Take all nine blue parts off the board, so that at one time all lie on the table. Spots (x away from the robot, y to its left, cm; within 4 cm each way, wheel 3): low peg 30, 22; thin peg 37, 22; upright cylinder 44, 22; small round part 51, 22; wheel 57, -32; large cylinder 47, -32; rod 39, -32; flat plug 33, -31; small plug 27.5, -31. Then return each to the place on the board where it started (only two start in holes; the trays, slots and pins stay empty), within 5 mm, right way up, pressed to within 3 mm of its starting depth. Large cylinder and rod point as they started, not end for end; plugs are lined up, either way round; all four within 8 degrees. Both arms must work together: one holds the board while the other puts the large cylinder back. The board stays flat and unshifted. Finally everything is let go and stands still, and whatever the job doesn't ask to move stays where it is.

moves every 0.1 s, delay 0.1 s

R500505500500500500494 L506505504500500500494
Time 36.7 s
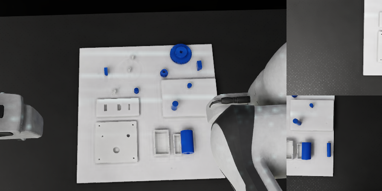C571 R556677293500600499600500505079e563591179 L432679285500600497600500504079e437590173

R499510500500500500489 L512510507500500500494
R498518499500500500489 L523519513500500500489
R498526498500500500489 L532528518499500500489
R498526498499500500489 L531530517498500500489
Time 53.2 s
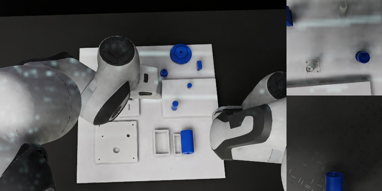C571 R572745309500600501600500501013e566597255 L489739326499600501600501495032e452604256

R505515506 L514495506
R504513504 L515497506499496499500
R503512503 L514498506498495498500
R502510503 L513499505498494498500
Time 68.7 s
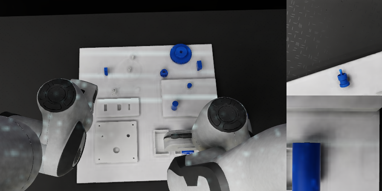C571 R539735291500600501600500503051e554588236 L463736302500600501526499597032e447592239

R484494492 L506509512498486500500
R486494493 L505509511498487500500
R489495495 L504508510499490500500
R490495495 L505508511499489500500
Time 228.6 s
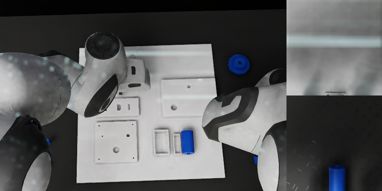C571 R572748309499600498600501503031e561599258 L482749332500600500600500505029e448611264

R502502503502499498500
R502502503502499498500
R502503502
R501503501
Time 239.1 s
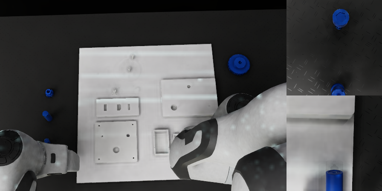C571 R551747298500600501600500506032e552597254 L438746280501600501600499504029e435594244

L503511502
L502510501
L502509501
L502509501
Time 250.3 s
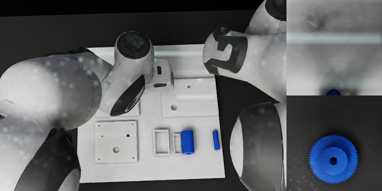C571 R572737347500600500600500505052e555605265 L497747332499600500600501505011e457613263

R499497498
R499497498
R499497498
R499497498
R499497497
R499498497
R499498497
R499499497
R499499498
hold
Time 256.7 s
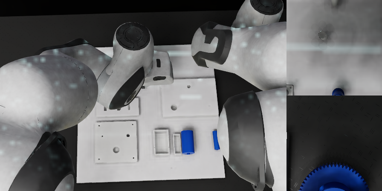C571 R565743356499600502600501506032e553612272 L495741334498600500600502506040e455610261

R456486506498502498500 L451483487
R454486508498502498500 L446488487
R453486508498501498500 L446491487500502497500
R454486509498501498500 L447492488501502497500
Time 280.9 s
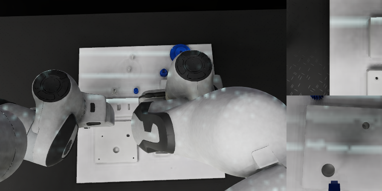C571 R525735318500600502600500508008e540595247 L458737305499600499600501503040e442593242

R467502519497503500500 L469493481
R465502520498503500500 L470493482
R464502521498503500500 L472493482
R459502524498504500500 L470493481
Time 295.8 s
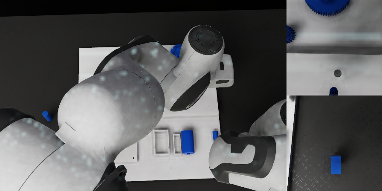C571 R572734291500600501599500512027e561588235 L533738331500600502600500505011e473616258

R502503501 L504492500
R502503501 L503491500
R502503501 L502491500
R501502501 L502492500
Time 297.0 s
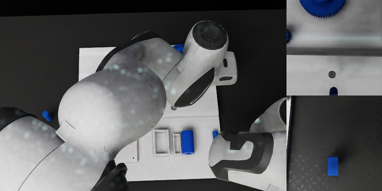C571 R572735291500600500599500512027e560588236 L534736332500600500600500505011e473616258

L499498498
L499499498
L498499498
L498500498
L498500498
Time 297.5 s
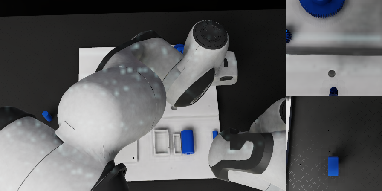C571 R572735291500600500599500512027e560588236 L534736332500600500600500505011e472616258

hold
hold
hold
hold
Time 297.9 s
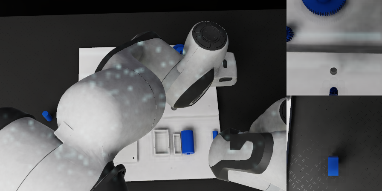C571 R572735291500600500599500512027e560588237 L534736331500600500600500505011e472616258

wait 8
R500505503 L500504506
R499510508 L500507510
R499518511 L500509512
R502525513 L501511512
R508528511499499497500 L503512512
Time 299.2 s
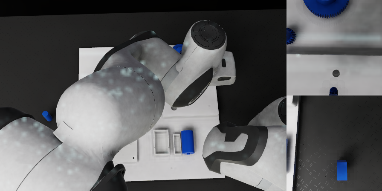C571 R569736293498600501599502510027e559589238 L533736332499600500600501505011e472616258

R511530509499499496500 L504513510
R512529506499499496500 L505514509
R511524504499499497500 L506513509
R510520503 L506512509
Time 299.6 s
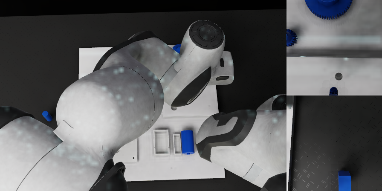C571 R569741295498600500600502510027e557592245 L532737332499600500600501505011e472616259

R509517503 L506511509
R509514503 L506511509
R508513502 L505511509
R508512502 L505510508
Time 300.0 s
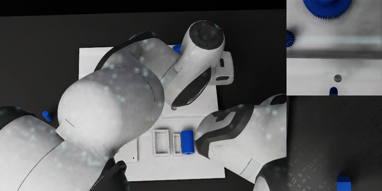C571 R569743295498600500600502509027e557593249 L533738333499600500600501505011e473617259

R508511502 L504509506
R509512502 L503508506
R509512501 L503507505
R508513501 L503506505
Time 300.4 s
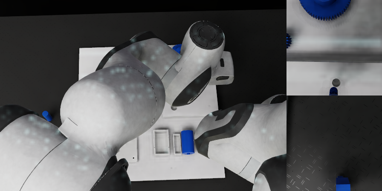C571 R570744295499600500600501510027e557594250 L533739333500600500600500505011e473618260

R506512501 L502506504
R505510501 L502505504
R504509501 L502505503
R505508501 L502505503
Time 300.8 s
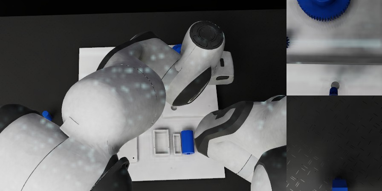C571 R570745295499600500600501510027e557595252 L533740334500600500600500505011e473619260

R505507501 L501504502
R505507501 L501503501
R505506501 L501503501
R504506501 L501502501
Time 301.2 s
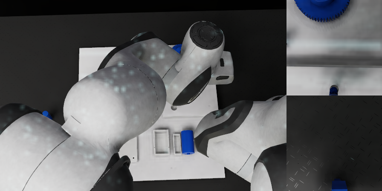C571 R571746295500600500599500510027e557596253 L534741334500600500600500505011e474620261

R503505501 L501503501
R501503501 L500503500
Re495501502 L500503500
Re494500500 L500503500
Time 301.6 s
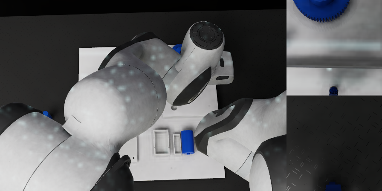C571 R572748296500600500599500511027e558597255 L534742334500600500600500505011e474620261

R499498500
R498498500
R498498499
R499498499
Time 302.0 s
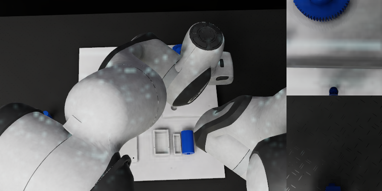C571 R572748296500600500599499511027e557597255 L534742334500600500600500505011e474621261

R500498499
R500499498
R500499498
R499499499
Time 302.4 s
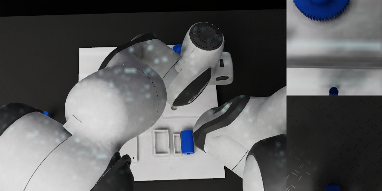C571 R572748296501600500599499511027e556597255 L534742334500600500600500505011e474621261

hold
hold
hold
hold
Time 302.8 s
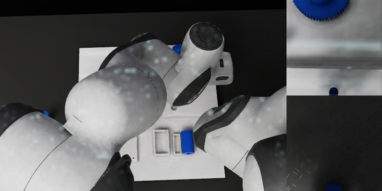C571 R571748296501600500599499511027e556597255 L534743334500600500600500505011e474621261

hold
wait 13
R501500498500500500494 L500502500
R501500498500500500494 L500504500
R501500498500500500489 L500505500
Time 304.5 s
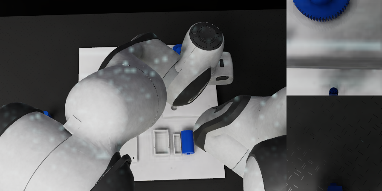C571 R571747296500600500599500511019e556597255 L534743334500600500600500505011e474621261

R501500498500500500491 L500506500
R500500498500500500491 L500506500
R500500498500500500494 L500505500
R499500499500500500495 L500505500
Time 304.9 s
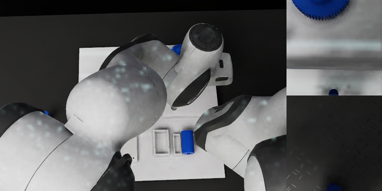C571 R572747296500600500599500511011e556597255 L534744334500600500600500505011e474622262

R499500499500500500495 L500504500
R499500499500500500504 L500503500
L500502500
hold
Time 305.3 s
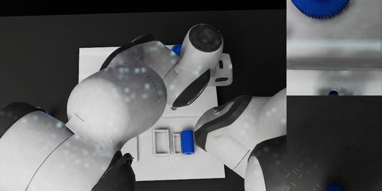C571 R572747296500600500599500511011e556597255 L534744334500600500600500505011e474622262

hold
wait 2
L500501500500499500524
L500500500500500500524
L501500500500500500518
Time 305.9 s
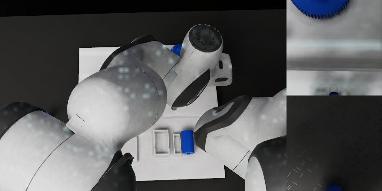C571 R571747295500600500599500511011e556597255 L534745334500600500600500505026e474622262

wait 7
L500492499
L499483499
L490471497
L480461493
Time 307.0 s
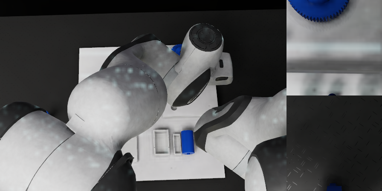C571 R571747295500600500599500511011e556597255 L534744335500600501600500505035e474622262

L477463491
R499495502 L463467486
R499490503 L452474482
R498485503 L443480479497499502500
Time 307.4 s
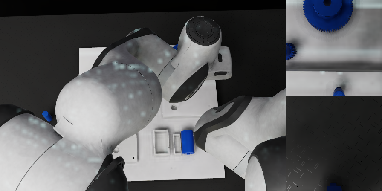C571 R572747296500600500599500511011e556597254 L531736336501600502600499505035e471617260

R493484510 L439484478
R487485516 L438487477
R483487521 L440488477
R486492518 L455489479
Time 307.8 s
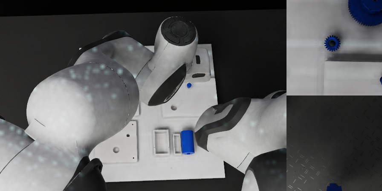C571 R571743299501600502599499510011e554595251 L516734333498600500600502505035e465610257

R486494525 L456489479
R485496531 L455489478
R483497539 L449490478
R487499532 L458491480
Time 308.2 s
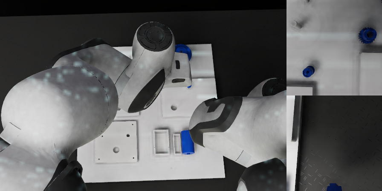C571 R566740305499600502599501510011e552594249 L505734329498600500600502505035e460606254

R487501533497499498500 L455490480
R488504535497499498500 L454490479
R487505540496499497500 L449490477
R491508533496499496500 L459490479
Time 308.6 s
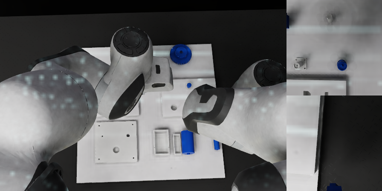C571 R560736314497600503599503510011e551594249 L493734327498600500600502504035e456602252

R491510536496499496500 L457489479
R490510538496498495500 L455489478
R487509543496498495500 L450490477
R491510535496499495500 L459491479
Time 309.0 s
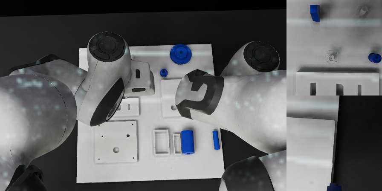C571 R555735324496600503599504511011e548596251 L482733324498600500600502504035e452599249

R490510536496499495500 L457491479
R490510538496499495500 L456490478
R488509543496499495500 L452490477
R492510535497499495500 L461491479
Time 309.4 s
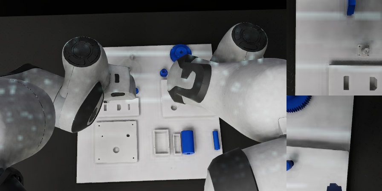C571 R549733333495600503599504511011e545598254 L471733321498600500600502504035e448597247

R493511534497499494500 L459491478
R493513532496498494500 L458491477
R491512534496498494500 L453491476
R494512528496499495500 L462491479
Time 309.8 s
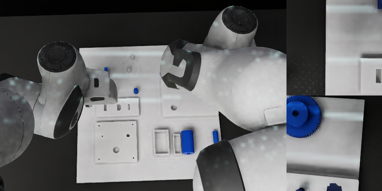C571 R545733341495600503599504511011e543601257 L460732318498600500600502504035e444595244

R496518525497499494500 L460491478
R498522520497499494500 L462491478
R498525517497499494500 L462491478
R498526512497499495500 L465492479
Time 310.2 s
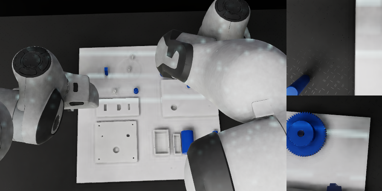C571 R543733347496600503599504512011e541604261 L449732315498600499600502504035e440593242

R499525509497499495500 L469492480
R501523507497500496500 L475492481
R502519507498500496500 L483493482
R502520507498500497500 L490493484
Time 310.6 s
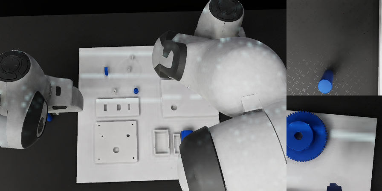C571 R542737348497600502599502513011e539607263 L440731313498600499600502504035e438592240

R502520507498500497500 L495493485
R502520507499500497500 L497494486
R502520507499500497500 L497494486
R503521507499501497500 L497494486
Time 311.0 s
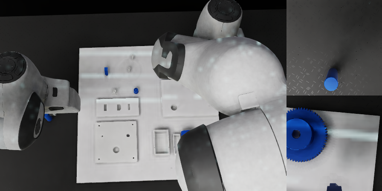C571 R542739348498600501599502513011e539608264 L439731313498600499600502504035e437592240

R503520508 L497494487
R503520508 L497494491
R502518508 L498496495
R502518508 L499498499
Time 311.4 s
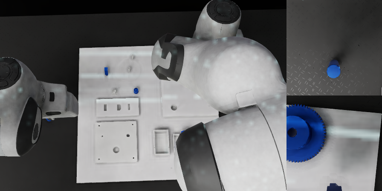C571 R542740348498600500599502513011e539608265 L438730309499600500600501506035e437591237

R502517508
R502516508 L502503502
R502516508 L502503502
R502516508 L502503503
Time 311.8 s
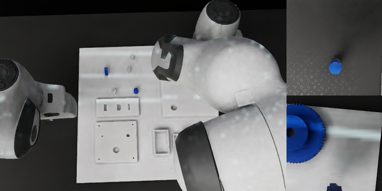C571 R542741348498600500599502513011e538609266 L438729309499600500600501506035e437590235

R501515507 L501503503
R501512505 L500503503
R501508503 L500503503
R500502501 L500503503
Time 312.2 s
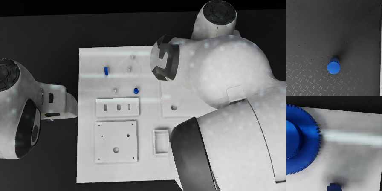C571 R543745350500600500599500512011e537612268 L438729309500600500600500505035e437590235

L500503503
R500499498 L500503503
R500499498 L500503502
R500499498 L500503502
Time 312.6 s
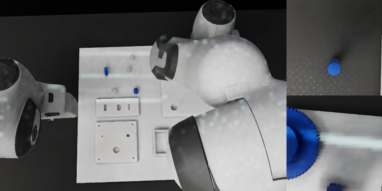C571 R543746350500600500599500512011e537613269 L438729309500600500600500506035e437590236

R500499498
R500499498
R500499498
R500499498
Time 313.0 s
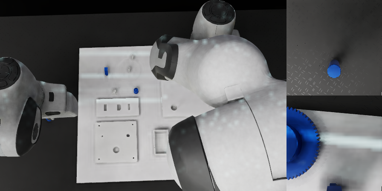C571 R543746350500600500599500512011e537613269 L438730309499600500600501506035e437591237

R500499498
R500499498
R500499498
R500499498
R500499498
R500499498
R500499498
R500499498
R500499498
R500499498
R500499498
R500499498
R500499498
R500499498
R500499498
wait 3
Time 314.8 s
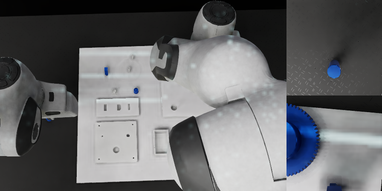C571 R543746350500600500599500512011e537613268 L438730309499600500600501506035e437591237

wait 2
R500499501500499500519 L500505503
R500499501500499500519 L500512508
R500499502500499500515 L500521511
R499498502 L501528513
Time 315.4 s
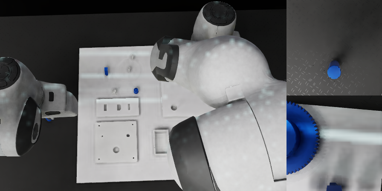C571 R543746349500600500599500512030e537613268 L438730310499600500600501506035e437591238

R499498502 L501533514
R499498502 L501531513
R500498502 L501530512
R500499502 L501527510
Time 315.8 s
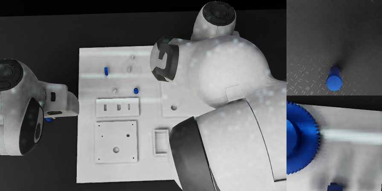C571 R543746349500600500599500512030e537613268 L438735311499600500600501506035e437593242

R500499502 L501524509
L501519508
L501518507
L500517507
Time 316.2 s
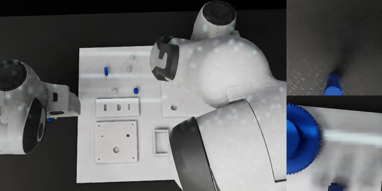C571 R543745350500600500599500512030e537612268 L438739312499600500600501506035e437596247

L500516506
L500516506
L500515506
L501513506
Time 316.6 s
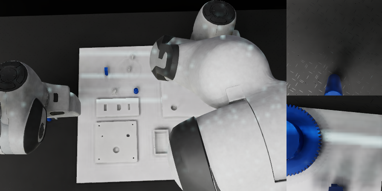C571 R542745350500600500599500512030e537612268 L438740313499600500600501506035e437597248

L501513506
L501513505
L501514505
L500514505
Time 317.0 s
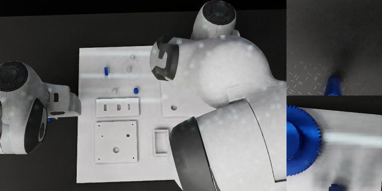C571 R542745350500600500599500512030e537612268 L438741313499600500600501506035e437597249

L500512504
L500511504
L500509504
L500508503
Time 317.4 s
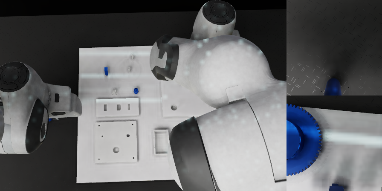C571 R542745350500600500599500512030e537612268 L438743313499600500600501506035e437598251

L500507503
L500506503
L500506503
L500505503
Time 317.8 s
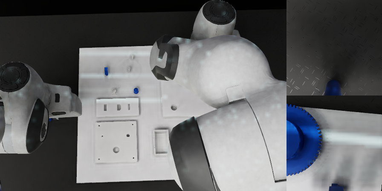C571 R542745350500600500599500512030e537612268 L438744313499600500600501506035e438599252

L500503502
hold
hold
L500498499
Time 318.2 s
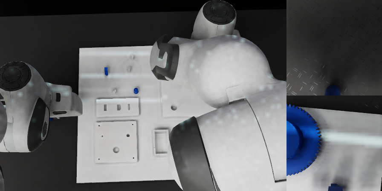C571 R543745350500600500599500512030e537612268 L438745314499600500600501506035e438600253

L500498499
L500498499
L499498499
L499498499
L499498499
L500498499
L500498499
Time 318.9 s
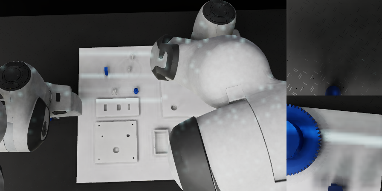C571 R543745350500600500599500513030e537612268 L438745314499600500600501506035e438600253

L500498499
L500498499
L500498499
L500498499
L500498499
L500498499
L500498499
L500498499
L500498498
L500499498
L500500498
L500500498
hold
